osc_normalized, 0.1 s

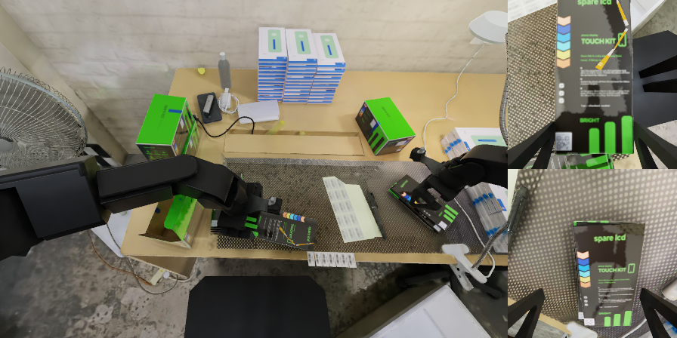R 467 -457 70, 1 3 -100, 60 -80 -1, 99. L 381 17 115, -11 -45 -89, -97 25 -1, 78. Base. Camera 217 23 647, 50 -1 -87, 0 -100 1

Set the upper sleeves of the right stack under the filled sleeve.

[0.016, -0.069, -0.015, -0.014, -0.008, -0.045, -1.00, -0.003, 0.003, -0.005, 0.000, 0.000, 0.000, -0.20, 0.000, 0.000, 0.000]
